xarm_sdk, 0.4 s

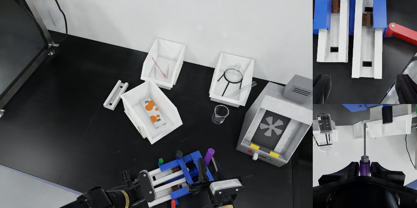R 400 -100 159, 88 47 -10, -46 88 10, 18. L 260 54 87, 34 -37 -86, -78 -62 -4, 67. Camera 171 -8 790, 51 16 -84, 30 -95 1
right.set_servo_cartesian([400.4, -100.2, 158.8, 132.9, 81.8, 160.8])
right.set_gripper_position(154)
left.set_servo_cartesian([260.3, 54.0, 86.7, -177.4, -30.2, -53.0])
left.set_gripper_position(575)

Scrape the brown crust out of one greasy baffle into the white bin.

right.set_servo_cartesian([400.3, -100.2, 158.8, 133.3, 81.8, 161.3])
right.set_gripper_position(0)
left.set_servo_cartesian([255.2, 52.2, 71.1, -180.0, -27.8, -50.8])
left.set_gripper_position(586)
